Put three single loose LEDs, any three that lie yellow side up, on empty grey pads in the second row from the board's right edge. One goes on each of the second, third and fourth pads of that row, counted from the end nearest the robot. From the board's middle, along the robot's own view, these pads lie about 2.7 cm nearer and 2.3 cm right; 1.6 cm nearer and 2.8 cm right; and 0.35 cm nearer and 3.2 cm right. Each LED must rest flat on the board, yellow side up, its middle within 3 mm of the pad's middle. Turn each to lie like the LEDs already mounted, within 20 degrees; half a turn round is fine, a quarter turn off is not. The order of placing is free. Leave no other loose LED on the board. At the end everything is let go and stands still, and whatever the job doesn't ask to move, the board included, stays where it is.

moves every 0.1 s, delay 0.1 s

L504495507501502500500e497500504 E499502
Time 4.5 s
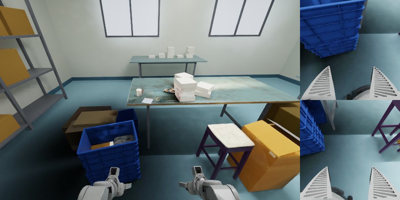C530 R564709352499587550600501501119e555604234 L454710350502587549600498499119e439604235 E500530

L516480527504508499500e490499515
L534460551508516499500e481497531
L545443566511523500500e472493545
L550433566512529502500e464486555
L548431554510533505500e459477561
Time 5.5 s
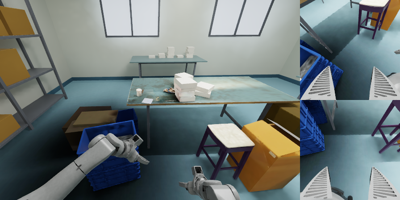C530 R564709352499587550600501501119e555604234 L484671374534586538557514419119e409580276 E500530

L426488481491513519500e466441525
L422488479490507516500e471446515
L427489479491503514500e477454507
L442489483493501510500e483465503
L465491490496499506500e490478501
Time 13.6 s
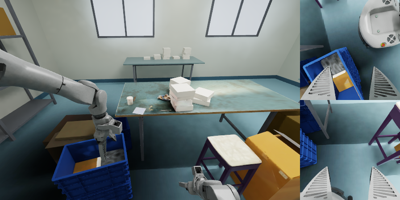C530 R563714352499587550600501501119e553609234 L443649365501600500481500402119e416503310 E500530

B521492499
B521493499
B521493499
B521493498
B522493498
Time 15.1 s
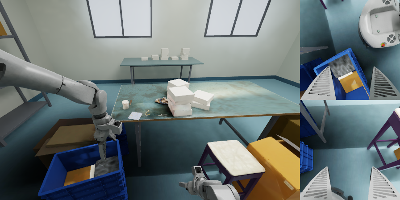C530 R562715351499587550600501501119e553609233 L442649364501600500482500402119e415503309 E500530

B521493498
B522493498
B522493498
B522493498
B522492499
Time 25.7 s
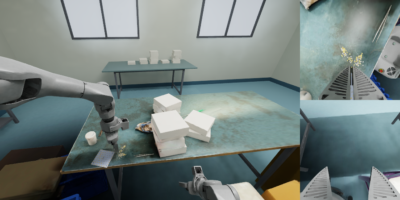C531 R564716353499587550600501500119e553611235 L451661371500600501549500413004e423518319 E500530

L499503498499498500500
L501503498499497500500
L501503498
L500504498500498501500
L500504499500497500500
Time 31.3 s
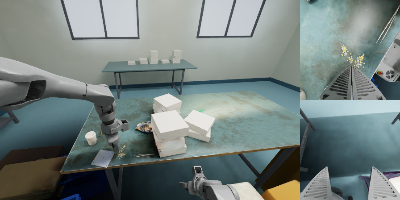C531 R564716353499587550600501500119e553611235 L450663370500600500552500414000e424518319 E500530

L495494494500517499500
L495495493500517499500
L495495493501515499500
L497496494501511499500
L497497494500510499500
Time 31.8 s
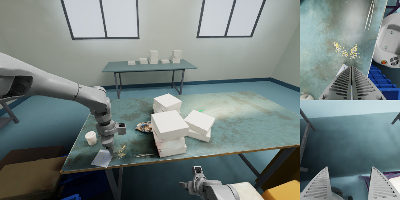C531 R564716353499587550600501500119e553611235 L446662366500600500528500404000e421514317 E500530

L495498493500510500500
L496498493500510500500
L498499495500508499500
L498499495500507499500
L497499495500508499500
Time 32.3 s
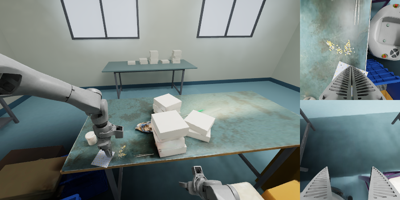C531 R564716353499587550600501500119e553611235 L443662363500600500513500401000e418512315 E500530

L497499495500508499500
L498499496500507500500
L499500496500506500500
L499500496500505500500
L499500496500505500500
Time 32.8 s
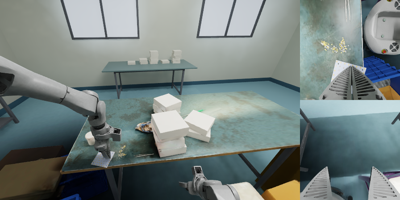C531 R564716353499587550600501500119e553611235 L441662361500600500502500400000e416510314 E500530

L499500497500506499500
L499500497499506499500
L499500497499505500500
L498500499500505500500
L499500498500505500500
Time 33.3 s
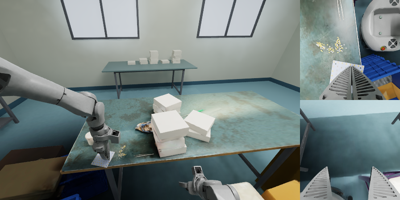C531 R564716353499587550600501500119e553611235 L440663360500600500494500400000e416510313 E500530

L500500497500504500500
L500500497500504500500
L500500498500503500500
L500500498500504500500
L499501498500505500500
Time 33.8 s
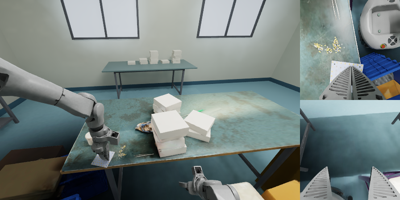C531 R564716353499587550600501500119e553611235 L440663359500600500489500401000e415510313 E500530

L500501498500505499500
L500501498500505499500
L500502497499504500500
L500502497499504500500
L499501499500504500500
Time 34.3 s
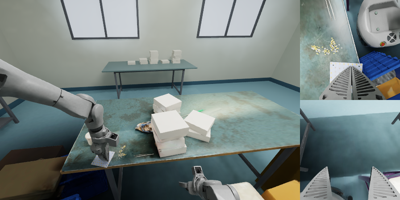C531 R564716353499587550600501500119e553611235 L439664359500600500482500402000e415510313 E500530

hold
hold
hold
hold
hold
hold
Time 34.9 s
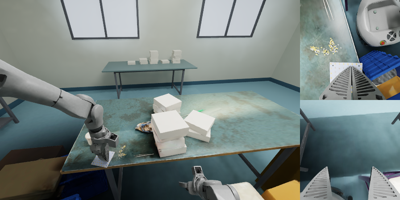C531 R564716353499587550600501500119e553611235 L439664359500600500480500402000e415510313 E500530

hold
hold
L500501499
hold
L501501499
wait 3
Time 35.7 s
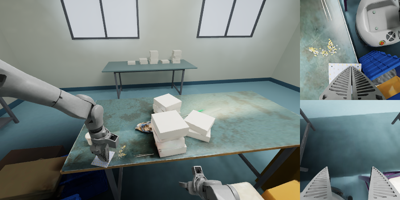C531 R564716353499587550600501500119e553611235 L439664358500600500479500402000e415510313 E500530

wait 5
L500500500500500500514
L500500500500500500507
hold
hold
hold
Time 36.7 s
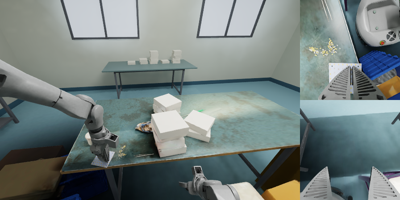C531 R564716353499587550600501500119e553611235 L439664358500600500479500402004e415509313 E500530

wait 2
L500498500
L500495500
L502493502500505500500
L503493503499510500500
L507494507499514500500
L508496511500516500500
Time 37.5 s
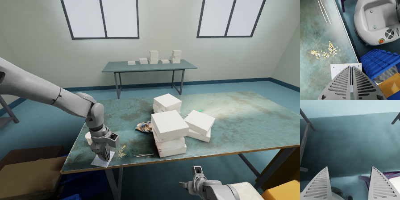C531 R564716353499587550600501500119e553611235 L441661359500600500468500405004e416508313 E500530

L507498508500512500500
L507500506499510500500
L507500508499511500500
L509500509500511500500
L507500506500508500500
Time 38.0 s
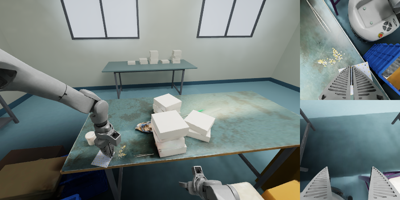C531 R564716353499587550600501500119e553611235 L445661364500600500449501414004e420508315 E500530

L506501505500507500500
L505501506500507501500
L506501505499507501500
L506501505499507500500
L505502505500507500500
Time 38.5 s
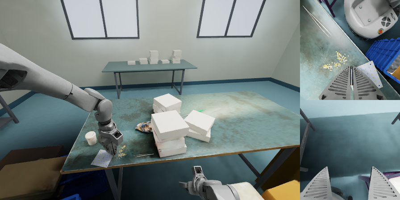C531 R564716353499587550600501500119e553611235 L448661367500600500439500420004e424510317 E500530

L503501503500505500500
L503501503499505500500
L503501504500506500500
L503502503500506500500
L504502503500505500500
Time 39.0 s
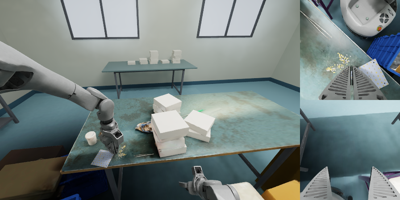C531 R564716353499587550600501500119e553611235 L449661369500600500432500427004e426511318 E500530

L503502503500504500500
L503501503500504500500
L503501503500504500500
L503501503500504500500
L503501503500503500500
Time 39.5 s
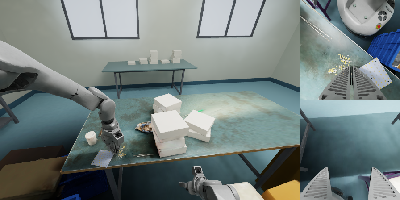C531 R564716353499587550600501500119e553611235 L450662370500600500428500431004e427512319 E500530

L503501502
L502501502500503500500
L501502502500504500500
L502502502500504500500
L502502502500504500500
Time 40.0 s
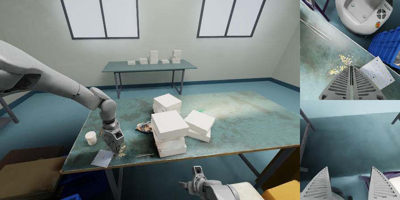C531 R564716353499587550600501500119e553611235 L451663371500600500425500434004e428513320 E500530

L502502502500504500500
L502502502500504500500
L503502502500504500500
L502502502500504500500
L502501501
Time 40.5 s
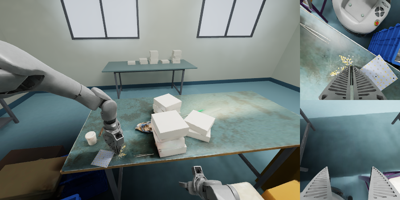C531 R564716353499587550600501500119e553611235 L452664372500600500421500439004e430514320 E500530

hold
hold
hold
L500501500
L499502499
L499502499
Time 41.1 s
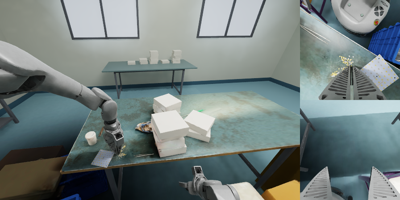C531 R564716353499587550600501500119e553611235 L452664372500600500420500440004e430514320 E500530

L499502499
L499502499
L499502499
L499502500
L498502500
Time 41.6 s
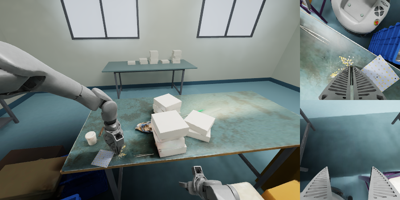C531 R564716353499587550600501500119e553611235 L452664371500600500420500440004e430514320 E500530

L499502500
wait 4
L499502500
L499502500
hold
L499502500
L499502500
L500502500499500500496
L500503499
L500502497
L500502497
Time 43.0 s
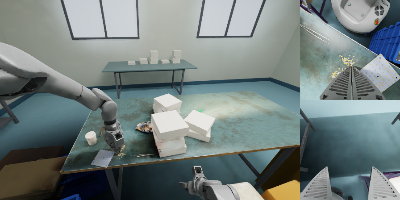C531 R564716353499587550600501500119e553611235 L452665372500600500420500440000e430515321 E500530

L500502498
L500502498500499500509
L500501497
L500500497
L500498498
L500496498
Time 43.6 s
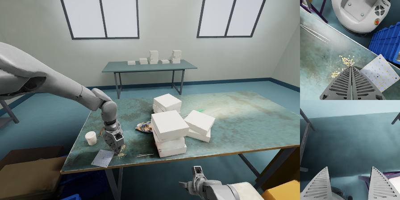C531 R564716353499587550600501500119e553611235 L452665372500600501420500440000e429514320 E500530

L498494497499495500500
L496493495499489500500
L492494494500485500500
L489496492500483500500
L493497494499489500500
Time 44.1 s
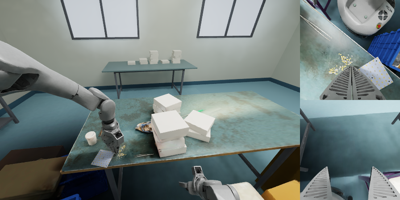C531 R564716353499587550600501500119e553611235 L449662370500600501433500426000e426512319 E500530

L493498494499491500500
L492499493500490500500
L491499492500489500500
L495499495500492499500
L495499496500493499500
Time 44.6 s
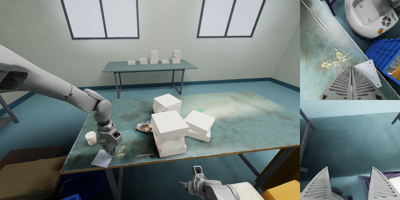C531 R564716353499587550600501500119e553611235 L445662367500600500445500416000e422510317 E500530

L495500495500492499500
L495500495500492500500
L495500495500493500500
L496500496500493500500
L498500497499495499500
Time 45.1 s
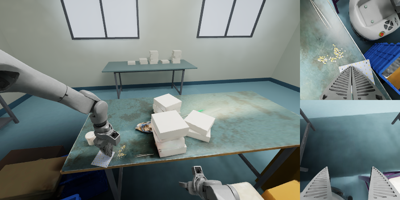C531 R564716353499587550600501500119e553611235 L442662365500600501455500411000e420510315 E500530

L498501497499495499500
L498501497500494500500
L498501496500494500500
L499501496499495499500
L499501498500495499500
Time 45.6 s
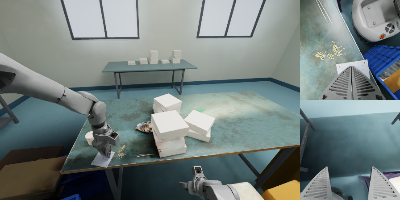C531 R564716353499587550600501500119e553611235 L440663363500600500464500407000e418510314 E500530

L498501498500496500500
L499501497499496500500
L500500497499496500500
L500500497500497500500
L501500498
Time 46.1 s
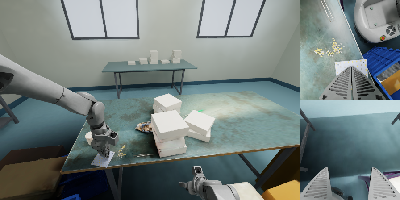C531 R564716353499587550600501500119e553611235 L438663363499600500469500405000e417510314 E500530

L501501499500497499500
L500502499500496499500
L500502498499496499500
L501502497499496500500
L500502498500496500500
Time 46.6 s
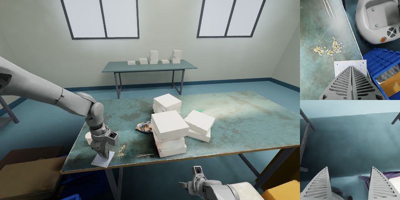C531 R564716353499587550600501500119e553611235 L438664362500600500473500404000e416510314 E500530

L501502498500496500500
L501502497499496499500
L502502498499497499500
hold
hold
